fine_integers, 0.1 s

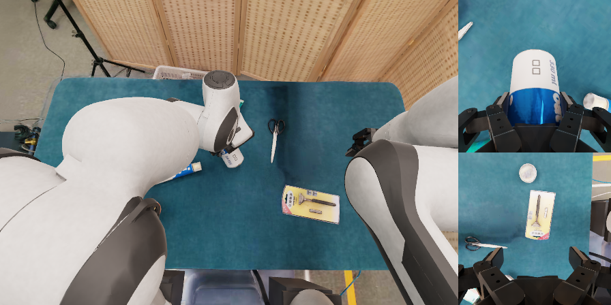R 341 -259 326, 2 0 -100, -100 1 -2, 85. L 486 28 82, -8 -6 -99, -66 75 0, 62. Camera 166 14 863, 36 1 -93, 6 -100 1
34071,-25911,32620,-22010,22138,-200,8497,48623,2768,8232,10724,-28476,488,6211

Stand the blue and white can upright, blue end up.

34068,-25910,32618,-22011,22138,-199,8497,48326,2650,8550,11426,-29975,-419,2216
